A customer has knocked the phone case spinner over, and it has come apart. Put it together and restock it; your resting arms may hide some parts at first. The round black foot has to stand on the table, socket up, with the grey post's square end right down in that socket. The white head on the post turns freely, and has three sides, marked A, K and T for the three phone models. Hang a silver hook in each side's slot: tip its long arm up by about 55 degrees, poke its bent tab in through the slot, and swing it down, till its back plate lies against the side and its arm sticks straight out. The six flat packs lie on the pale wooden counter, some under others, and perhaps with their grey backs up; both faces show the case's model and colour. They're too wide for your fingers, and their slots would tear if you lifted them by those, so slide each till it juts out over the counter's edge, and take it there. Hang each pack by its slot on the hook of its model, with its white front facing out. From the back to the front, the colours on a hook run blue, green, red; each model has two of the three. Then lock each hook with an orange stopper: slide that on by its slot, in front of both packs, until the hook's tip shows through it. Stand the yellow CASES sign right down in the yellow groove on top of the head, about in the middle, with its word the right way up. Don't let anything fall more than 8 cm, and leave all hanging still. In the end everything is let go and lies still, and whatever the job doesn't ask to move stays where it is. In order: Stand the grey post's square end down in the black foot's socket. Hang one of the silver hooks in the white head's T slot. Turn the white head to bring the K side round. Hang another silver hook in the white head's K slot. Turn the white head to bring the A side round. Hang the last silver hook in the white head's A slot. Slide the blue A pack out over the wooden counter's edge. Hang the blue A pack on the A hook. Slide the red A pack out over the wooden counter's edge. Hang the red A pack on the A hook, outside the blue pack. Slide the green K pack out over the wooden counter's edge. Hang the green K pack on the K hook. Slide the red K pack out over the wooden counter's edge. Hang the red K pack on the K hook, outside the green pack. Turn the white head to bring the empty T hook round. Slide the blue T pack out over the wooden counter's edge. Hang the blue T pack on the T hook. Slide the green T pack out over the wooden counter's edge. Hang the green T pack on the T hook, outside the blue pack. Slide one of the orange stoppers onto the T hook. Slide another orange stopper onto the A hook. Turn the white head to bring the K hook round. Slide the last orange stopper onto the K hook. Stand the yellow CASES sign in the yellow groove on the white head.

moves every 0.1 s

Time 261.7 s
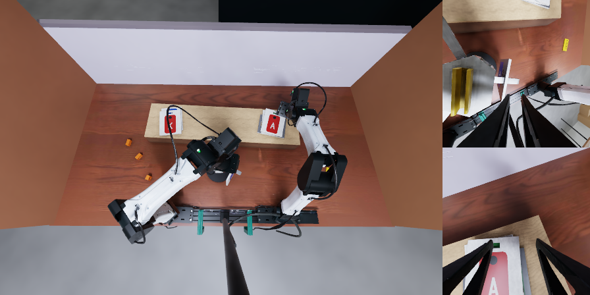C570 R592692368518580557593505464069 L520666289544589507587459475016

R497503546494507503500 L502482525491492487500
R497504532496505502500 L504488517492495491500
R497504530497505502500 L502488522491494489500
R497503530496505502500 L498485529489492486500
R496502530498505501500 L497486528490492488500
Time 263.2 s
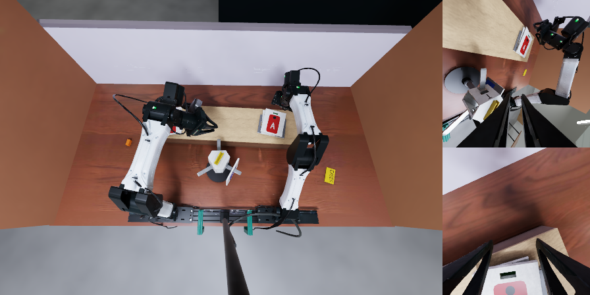C570 R589698380517590541591501458069 L501652325578562512559422523016

R489500491498497501500 L477479525498494483500
R489500491498497501500 L479479522499495484500
R491498492498497501500 L484481518499497486500
R492493495 L488483516500498488500
R492493495 L489486513500499489500
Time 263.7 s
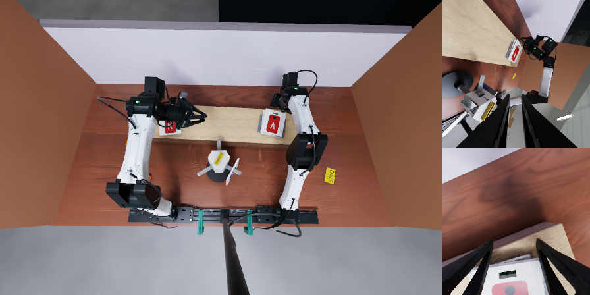C570 R587701378517591537591500459069 L491647332584550518544415529016

R492494495 L490487511500499490500
R492493495500497501500 L491488510501499492500
R492490497501497501500 L493489509501500493500
R492489497501497501500 L494490509501500494500
R492489497501497501500 L495492509500500494500
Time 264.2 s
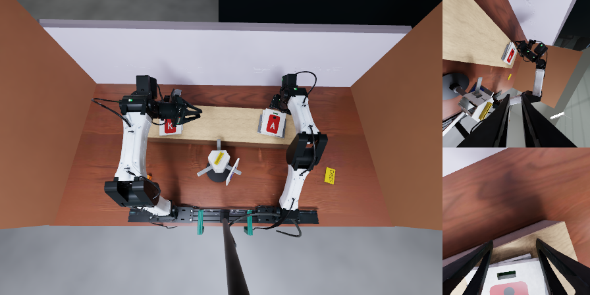C570 R587702377517592536591499459069 L487644335587545521538413531016

R491491496501497501500 L497494506500500495500
R491493495500497501500 L499494505500501496500
R491494494500497501500 L500495504500501497500
R491493494500497501500 L500495504500501497500
R492492495 L500496504500501497500
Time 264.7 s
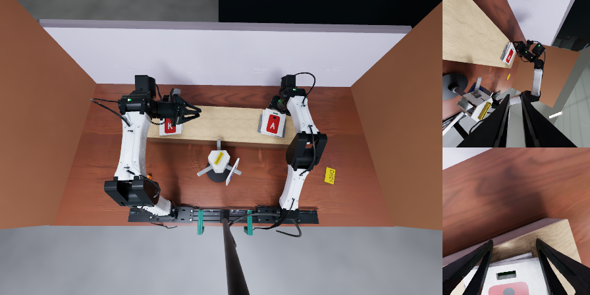C570 R587704376516592534592499460069 L487644335587544521536412531016

R492489497501497501500 L500496504500501497500
R492489497501497501500 L500496504
R492489497 L500496504
R493489497 L500496504
R492489497 L500497504
R494490497 L500497502
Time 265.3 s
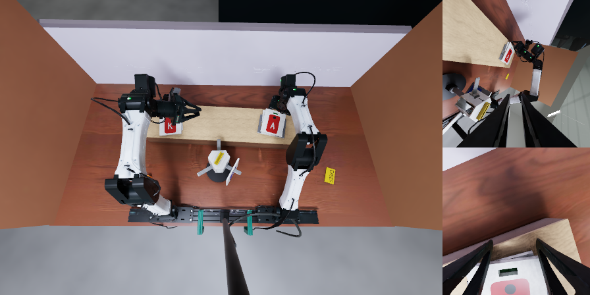C570 R586703376515592535592499461069 L487643336588542521535412531016

R495493497 L500498501
R496494497
R496494497
R496494498
R496494498
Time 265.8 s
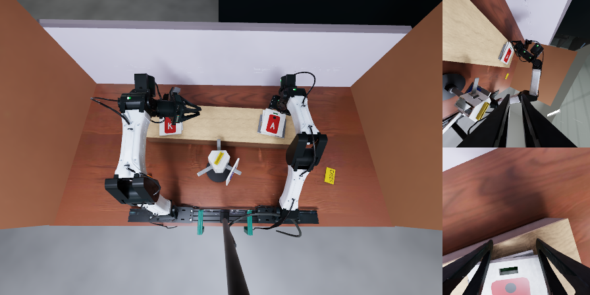C570 R586703376515592535592499461069 L487643336589541521534411531016

R496494498
R496494498
R496494498
R497494498
R498496498
R499498499
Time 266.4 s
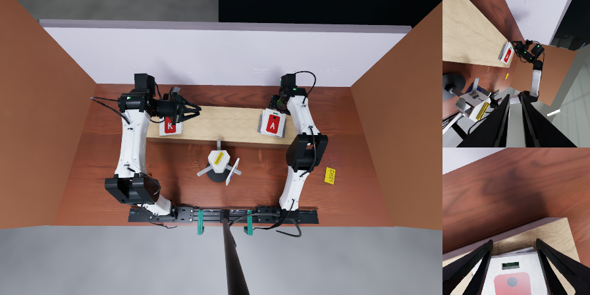C570 R585701376515592536593500462069 L487643336589541521534411531016

hold
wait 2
R497500498499497500500
R494500497499494500500
R491500495498491500500
R489499494498489501500
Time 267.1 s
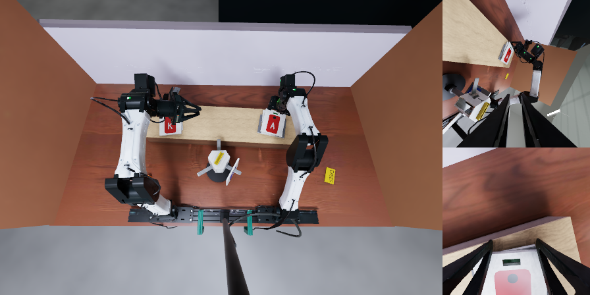C570 R583701375512593535595500467069 L487643336589541521534411531016

R489498493498488501500
R489499492498488501500
R489500492497487500500
R489501492497487500500
R489503491496487501500
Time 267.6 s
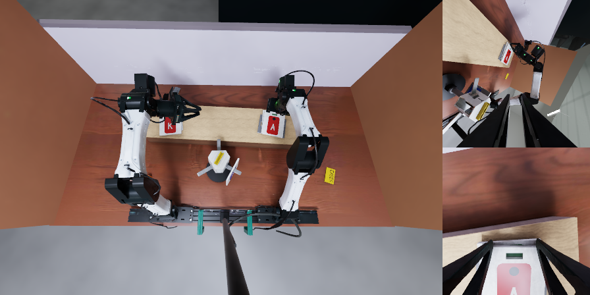C570 R579700372507594534598499482069 L487643336589541521534411531016

R490503490496487501500
R492504493497490501500
R493504493497491500500
R493505492497491500500
R493505492497491500500
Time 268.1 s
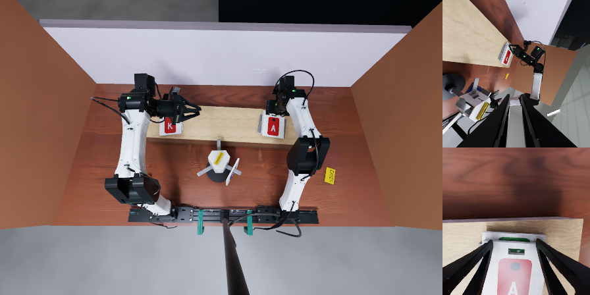C570 R577700369503595532600499494069 L487643336589541521534411531016

R493505492497491500500
R493505492497491500500
R494505492497492501500
R495504495497495501500
R497504497498497501500
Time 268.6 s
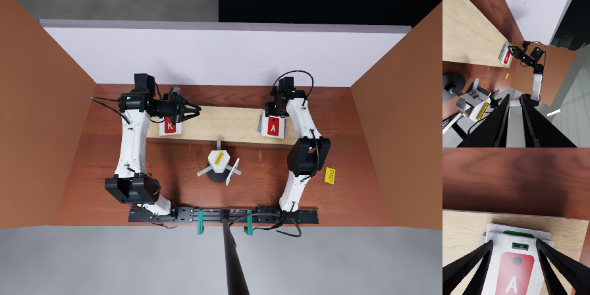C570 R575700367500595530600500502069 L487643336589541521534411531016

R498504498
R499504499
R499504499
R499504499
R499504499
R499504499
R499504499
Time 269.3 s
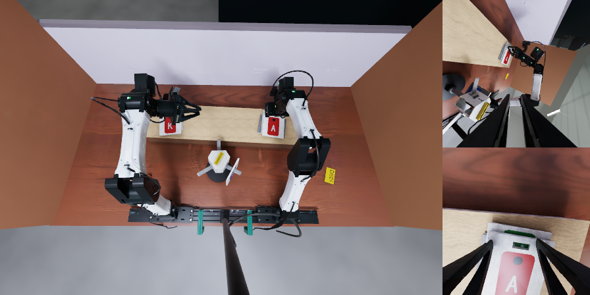C570 R575700367499595530600500503069 L487643336589541521534411531016

R499504499
R500504499
R500504499
R500504499
R500504499
R500504499
R500504499
R500503500
R500503500
R500503500
R500504500
R500503500
R501504500
R500504500
R500503500
R500503500
R501506500
R501508500
R499510497499496499500
R497511494499493499500
R495512490498490499500
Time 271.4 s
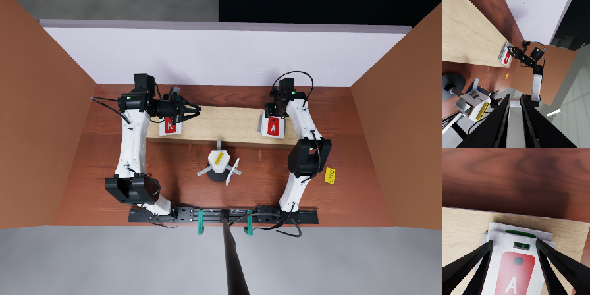C570 R574700366498595532600500507069 L487643336589541521534411531016

R493513486497488500500
R493513485496487499500
R493513484496486499500
R493512484496486499500
R493512483496486499500
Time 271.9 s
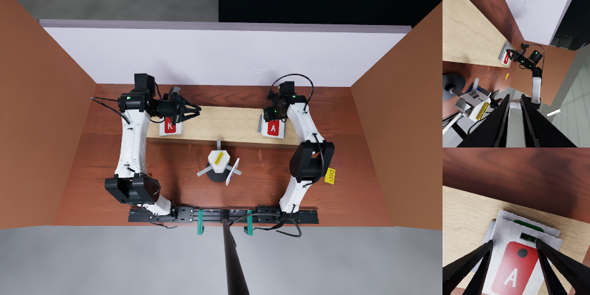C570 R572700362493595531598500521069 L487643336589541521534411531016

R494512484496486499500
R494511484497486498500
R495510485497486498500
R496509486497488498500
R497509489497490499500
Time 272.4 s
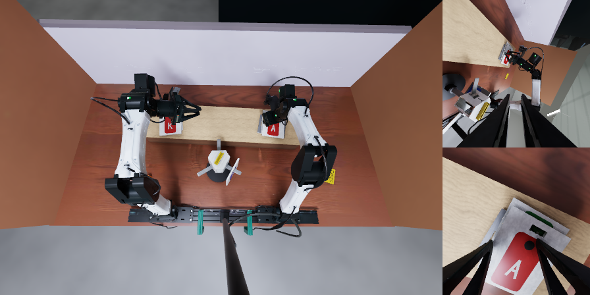C570 R570700357489595530593500536069 L487643336589541521534411531016

R498508490497491499500
R498506489497492499500
R499505490497493499500
R500504492497495499500
R500503494498496499500
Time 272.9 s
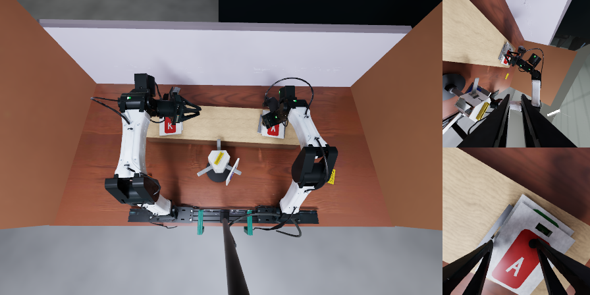C570 R569700355486595528590500544070 L487643336589541521534411531016

R501502495498497499500
R501502495
R502502496
R502502497
R502502497
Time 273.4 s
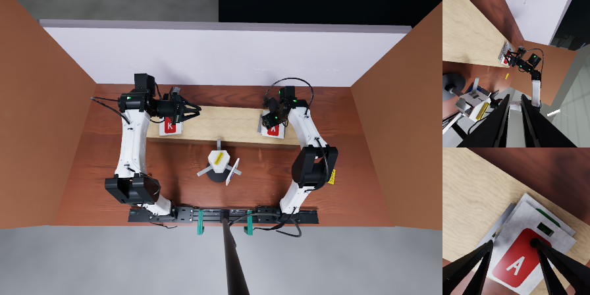C570 R569700355486595527589500546070 L487643336589541521534411531016

R502502497
R502502497
R502502498
R502502499
R502502499
R502502499
R502502499
R502502499
R502502499
R502502499
R502502499
R502502499
R502502499
R501502499
R501502500
hold
R501502500
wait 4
R501495500501501500500
R501488500503500500500
R502483504504504500500
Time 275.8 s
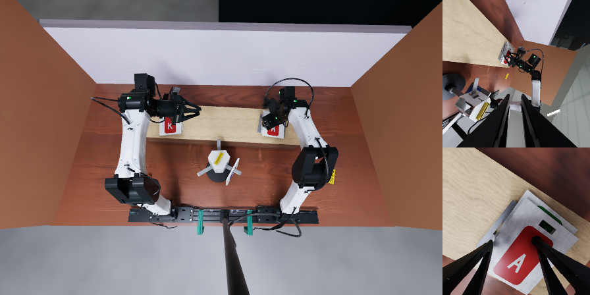C570 R569700353486596526589501546070 L487643336589541521534411531016

R504478509506507500500
R507478519506515500500
R510478527506521501500
R513478535508526501500
R514487537506528502500
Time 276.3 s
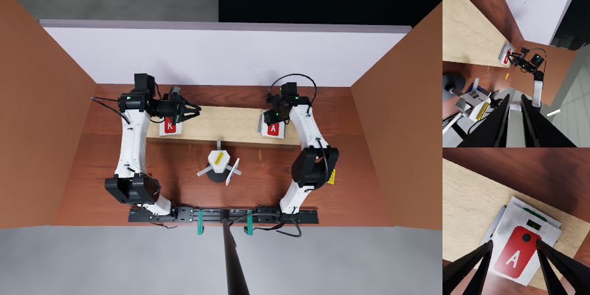C570 R571696357491595529595499530070 L487643336589541521534411531016

R514494534504529502500
R514495534505530503500
R515492534506530503500
R516491533507530502500
R514492528506525502500
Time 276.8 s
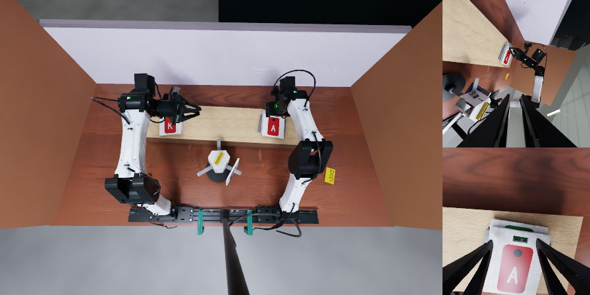C570 R575697366500595532600500499070 L487643336589541521534411531016

R512494522505520502500
R509497518504513501500
R507499516504509501500
R506502514503506500500
R505504513502505500500
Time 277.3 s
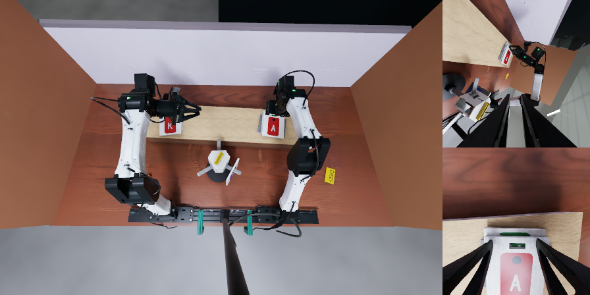C570 R577699368503595530599500489070 L487643336589541521534411531016

R505501513503504500500
R504500513503504500500
R504503513502504500500
R504505513502504500500
R504508512501504500500
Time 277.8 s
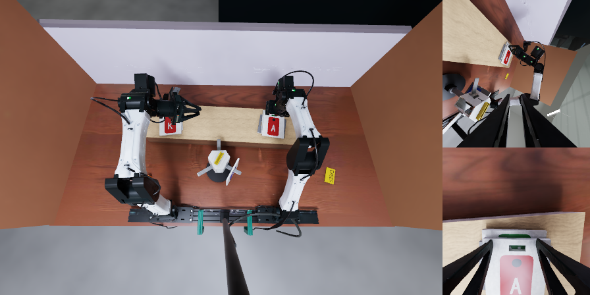C570 R577700368504596529599500488070 L487643336589541521534411531016

R504510511501503500500
R504511511501503500500
R504510510500503500500
R504510510500503500500
R504510511501503500500
R504510510501503500500
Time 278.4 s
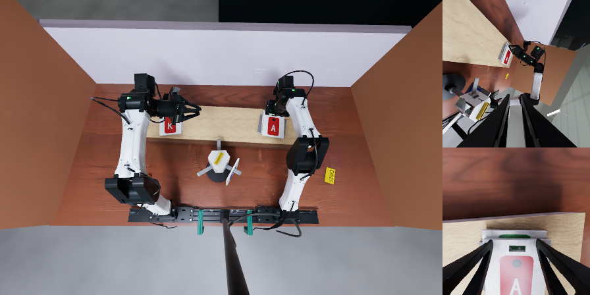C570 R577700368504596529599500488070 L487643336589541521534411531016

R504510510501503500500
R504510510501503500500
R504511510501503500500
R504510510501503500500
R504510510501503500500
R504511510501503500500
R504510510501503500500
R504510510501503500500
R504511510501503500500
R504510510501503500500
R504510510500503500500
R504510510501503500500
R504510510501503500500
R504510510501503500500
R504510510501503500500
R504510510501503500500
R504510510501503500500
R504510510501503500500
R504510508500503500500
R503508506
